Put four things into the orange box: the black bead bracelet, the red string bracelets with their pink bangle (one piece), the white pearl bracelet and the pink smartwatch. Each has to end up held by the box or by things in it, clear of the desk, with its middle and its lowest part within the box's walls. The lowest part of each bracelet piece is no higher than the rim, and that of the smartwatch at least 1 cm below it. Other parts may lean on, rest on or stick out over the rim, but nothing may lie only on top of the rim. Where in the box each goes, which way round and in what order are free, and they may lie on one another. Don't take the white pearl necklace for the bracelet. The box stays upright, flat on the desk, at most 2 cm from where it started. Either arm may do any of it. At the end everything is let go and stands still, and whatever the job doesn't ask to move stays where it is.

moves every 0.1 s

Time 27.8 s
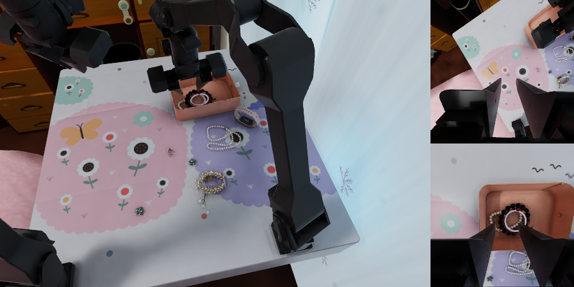C556 R485630375498598520595496532039 L434590348502598521595505469026

R514477494500484500500
R517478492500484500500
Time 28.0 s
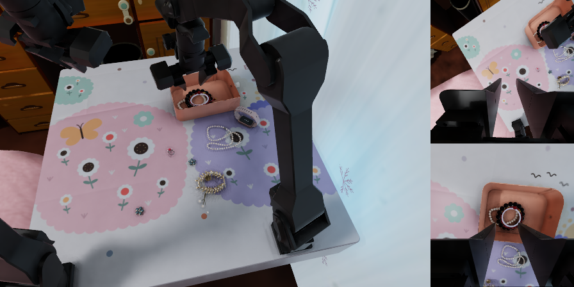C556 R487625374495598520591497542039 L434590348502598521595505469026

R520482491499484500500
R521483490499483500500
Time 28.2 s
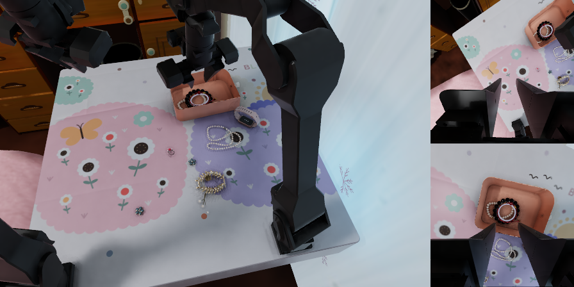C556 R491622372492598518585497552039 L434590348502598521595505469026

R522484489499483500500
R522484490500484501500
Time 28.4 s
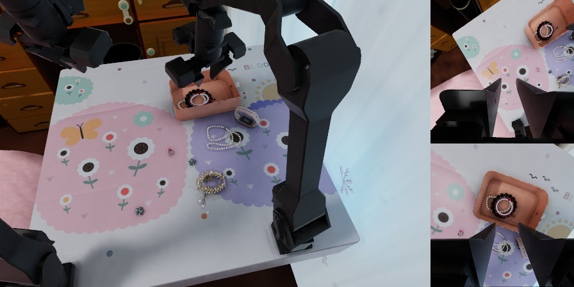C556 R496618370489598517578498562039 L434590348502598521595505469026

R522484490500484501500
R522483490500484500500
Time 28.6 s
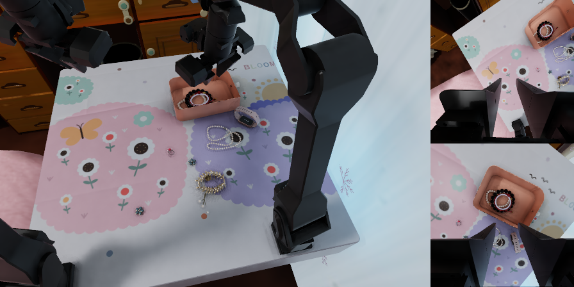C556 R500615368487598515571499570039 L434590348502598521595505469026

R513490493499490500500
R504497498499497500500
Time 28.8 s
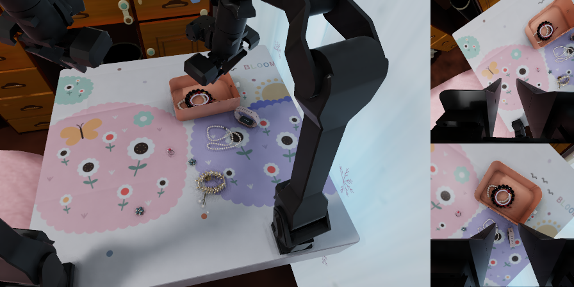C556 R503613367486598514566499575039 L434590348502598521595505469026

hold
hold
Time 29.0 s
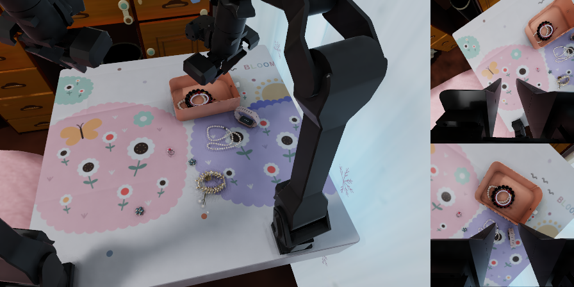C556 R503613367485598514567500574039 L434590348502598521595505469026

hold
R504504499500499500500
R516514497500496500500
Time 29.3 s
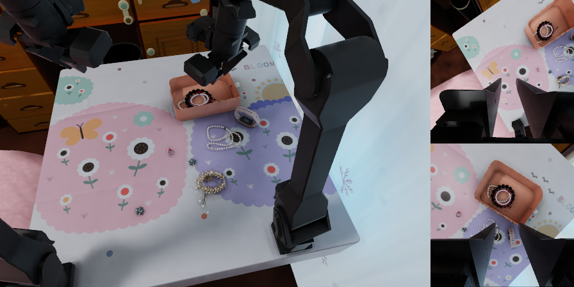C556 R504614367485598514566500575039 L434590348502598521595505469026

R530526493500494500500
R539535488500492499500
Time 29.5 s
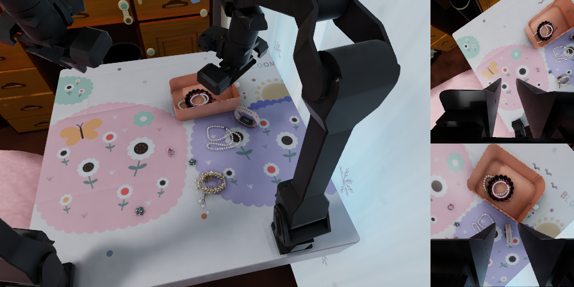C556 R511620365485598513563500578039 L434590348502598521595505469026

R539536483500492500500
R533531482500492500500
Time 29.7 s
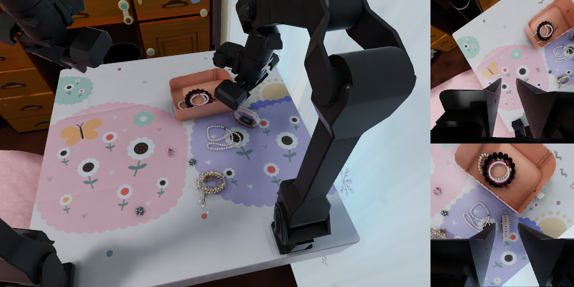C556 R518626361484598512558500581039 L434590348502598521595505469026

R520520487500495500500
R508509494
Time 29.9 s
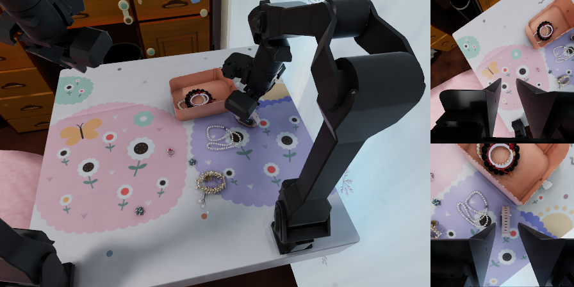C556 R522630359483598511555500583039 L434590348502598521595505469026

R501502499
hold
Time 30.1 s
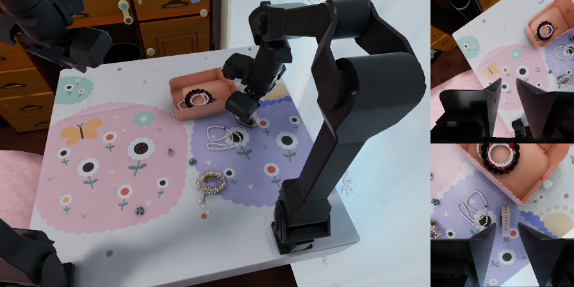C556 R522630359483598512555500583039 L434590348502598521595505469026

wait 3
R500505500
R500515500
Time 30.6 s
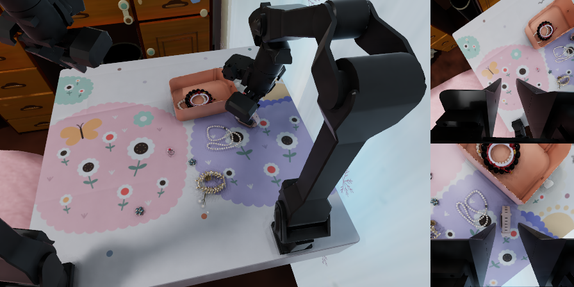C556 R522631359483598512555500583039 L434590348502598521595505469026

R500518500
R500512499
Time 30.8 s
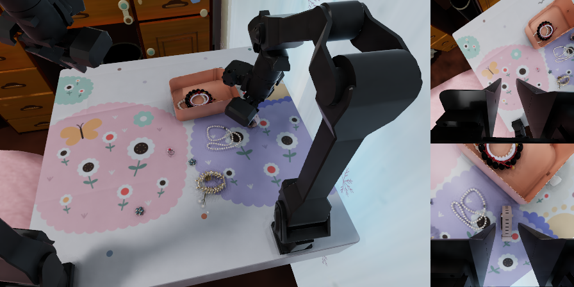C556 R522635359483598512555500583039 L434590348502598521595505469026

R500503500
hold
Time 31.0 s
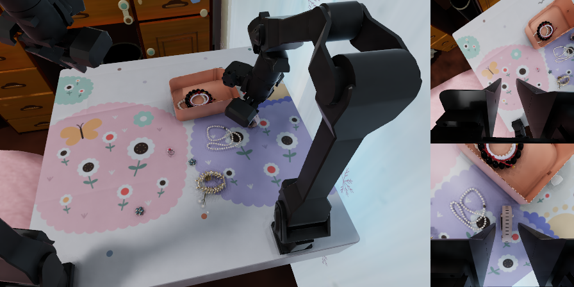C556 R522635359483598512555500583039 L434590348502598521595505469026

hold
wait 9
R500500500500500500462
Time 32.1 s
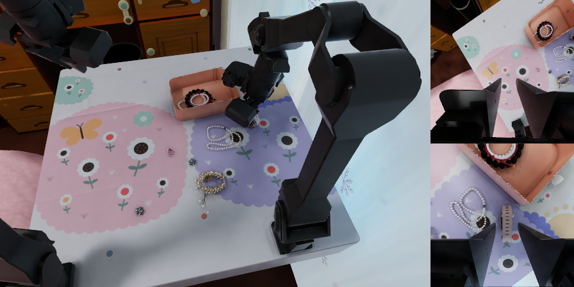C556 R522635359483598512555500583032 L434590348502598521595505469026

R500500500500500500462
R500500500500500500477
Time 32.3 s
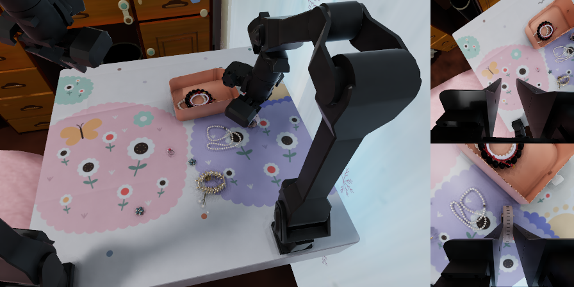C556 R522635359483598512555500583013 L434590348502598521595505469026

R500500500500500500488
R500500500500500500488
R500500500500500500488
R500488500
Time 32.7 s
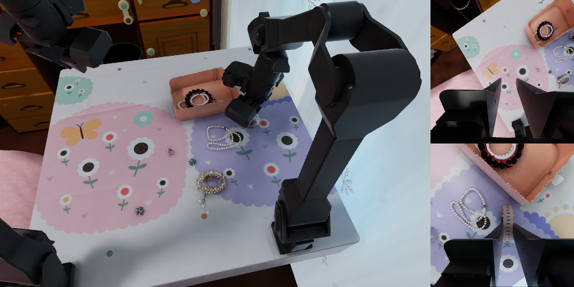C556 R522635359483598512555500583013 L434590348502598521595505469026

R500478500
R497463504501505500490
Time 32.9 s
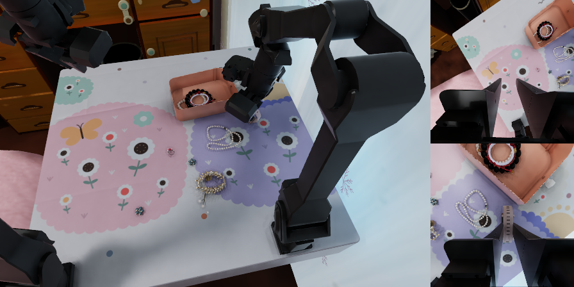C556 R522629359483598512556500583013 L434590348502598521595505469026

R495456504500511500490
R488455516501514501490
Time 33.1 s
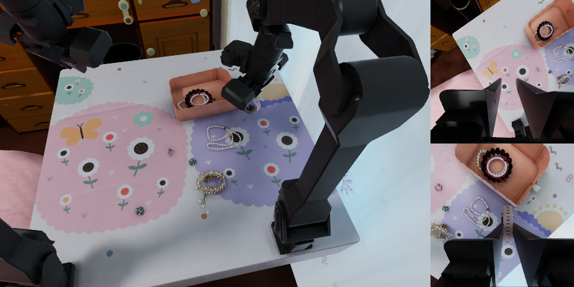C556 R520620361484598513563499578013 L434590348502598521595505469026

R482461523500514501490
R477466529500514501490
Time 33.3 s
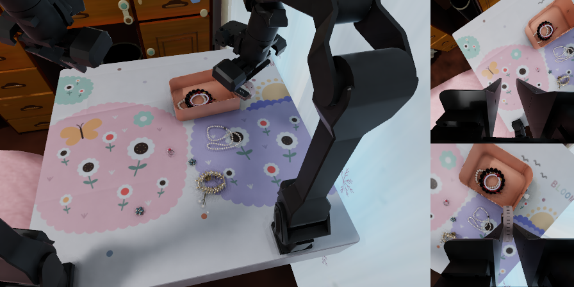C556 R516613366485598515570500571013 L434590348502598521595505469026

R477468530500514500490
R486483518500508500490
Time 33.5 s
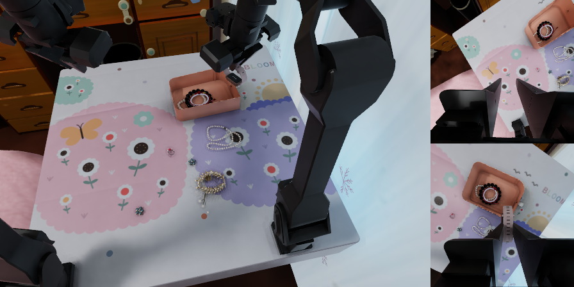C556 R512608372487598516576499565013 L434590348502598521595505469026

R495494505
hold
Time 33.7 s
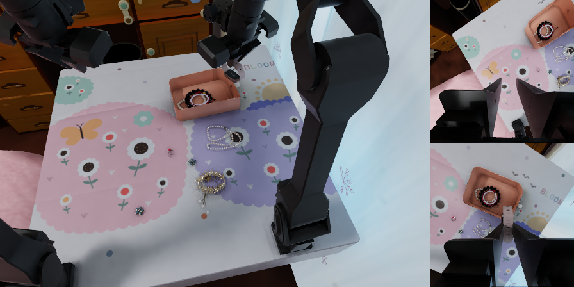C556 R511607373487598516577499564013 L434590348502598521595505469026

hold
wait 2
R497507505
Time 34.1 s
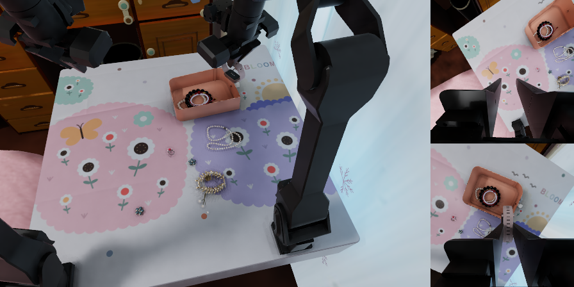C556 R511608373487598516577499564013 L434590348502598521595505469026

R489525518500502500490
R481546531500504500490
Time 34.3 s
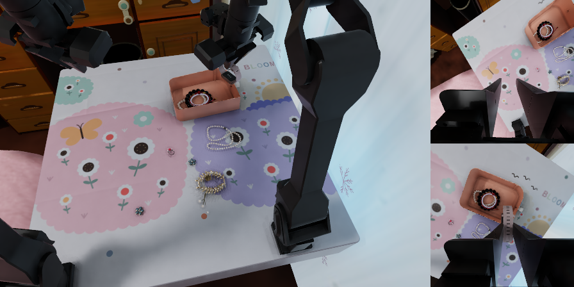C556 R508614377487598516578499563013 L434590348502598521595505469026

R477560534500506500490
R477559528500505500490
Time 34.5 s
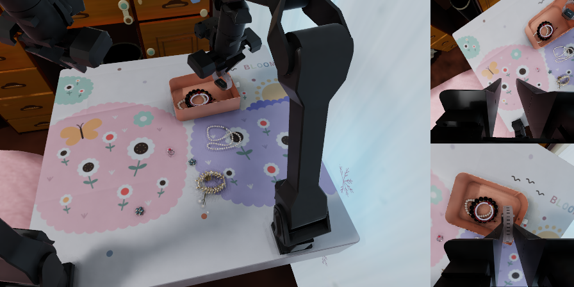C556 R504626383488598517580500560013 L434590348502598521595505469026

R484541517500503500490
R493518507
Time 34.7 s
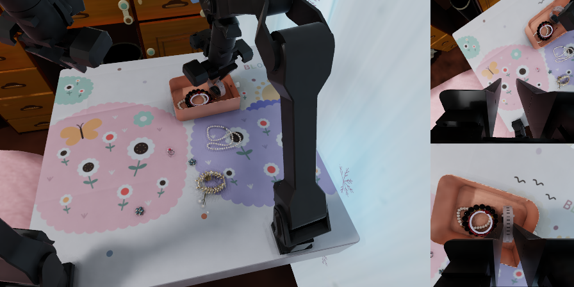C556 R501634386489598516581500558013 L434590348502598521595505469026

R499503502
R500499501
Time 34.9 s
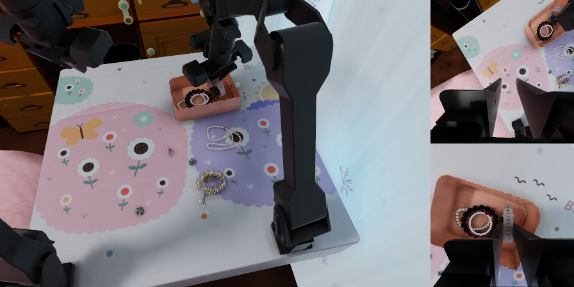C556 R501634386489598516581500558013 L434590348502598521595505469026

R500499500
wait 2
R500499501500500500522
R499498501501500501522
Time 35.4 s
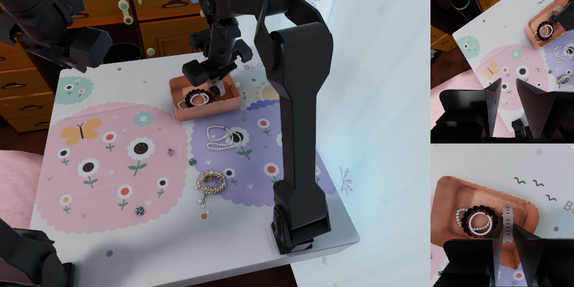C556 R501634386488598517581500558023 L434590348502598521595505469026

R500488500500500500521
R501480499
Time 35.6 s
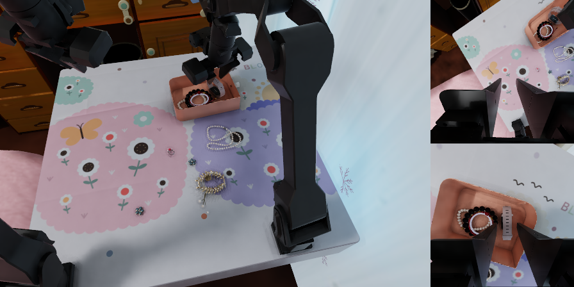C556 R501631386488598517581500558035 L434590348502598521595505469026

R502466498500501500500
R504460494500502500500
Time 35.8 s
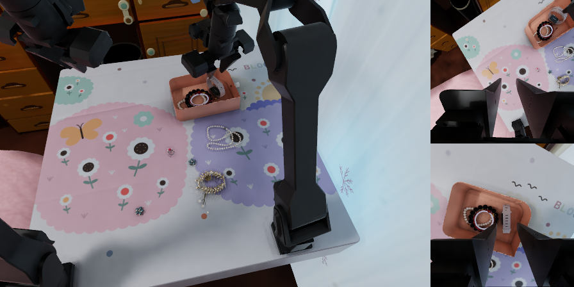C556 R502624386489598516582500558035 L434590348502598521595505469026

R512461487500503500500
R518466479500503500500
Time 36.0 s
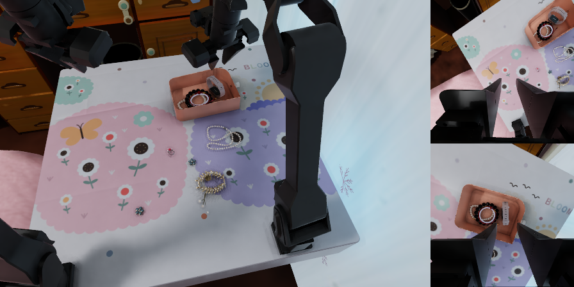C556 R504616383489598517583500556035 L434590348502598521595505469026

R523472474
R523474472500502500500
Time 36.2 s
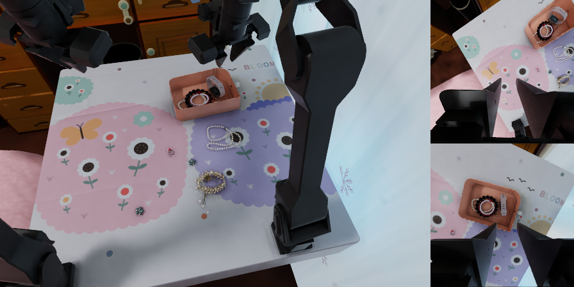C556 R509610378489598517584499555035 L434590348502598521595505469026

R514485482
R505496494
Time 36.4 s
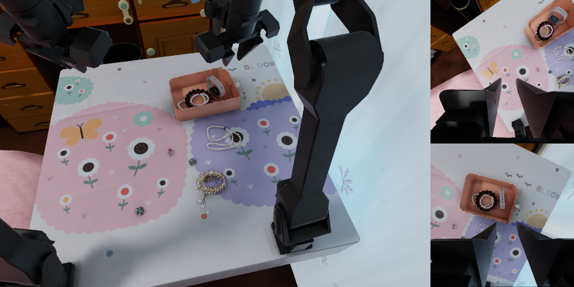C556 R511607375490598518584499554035 L434590348502598521595505469026

hold
hold
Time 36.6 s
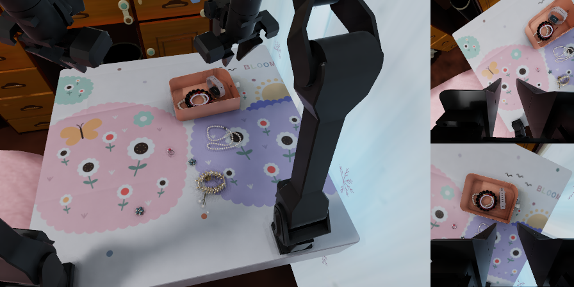C556 R511607375490598518584499554035 L434590348502598521595505469026

hold
hold
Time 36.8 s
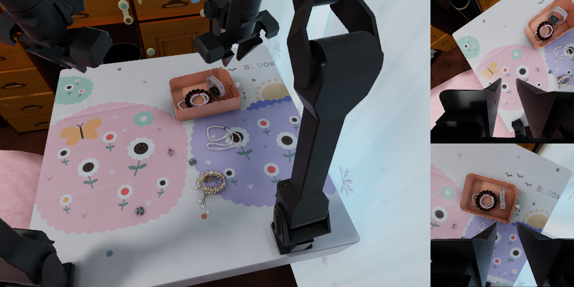C556 R511607375490598518584499554035 L434590348502598521595505469026

hold
hold
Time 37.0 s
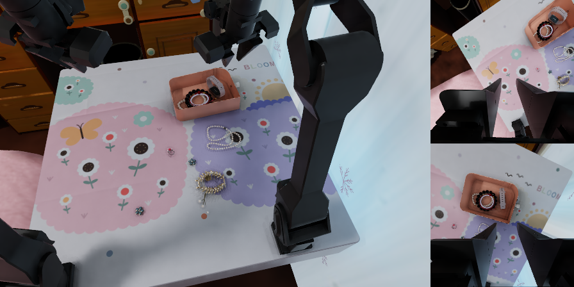C556 R511608375490598518584499554035 L434590348502598521595505469026

hold
hold
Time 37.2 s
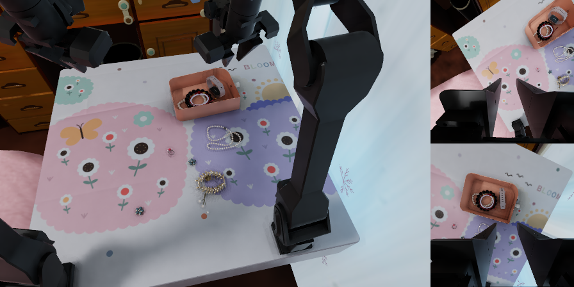C556 R511608375490598518584499554035 L434590348502598521595505469026

hold
hold
